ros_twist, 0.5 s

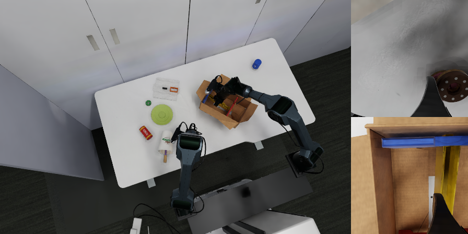R 447 -63 111, 14 12 -98, 64 -76 0, 29. L 270 166 24, 1 0 -100, 72 -69 1, 44. Camera 48 321 1455, 26 -9 -96, -32 -95 0

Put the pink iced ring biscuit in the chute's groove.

right_twist: {linear: {x: -0.001, y: 0.000, z: -0.001}, angular: {x: 0.00, y: 0.00, z: 0.00}}
right_gripper: {position: 0.030}
left_twist: {linear: {x: 0.004, y: -0.001, z: 0.000}, angular: {x: -0.01, y: -0.01, z: 0.00}}
left_gripper: {position: 0.027}
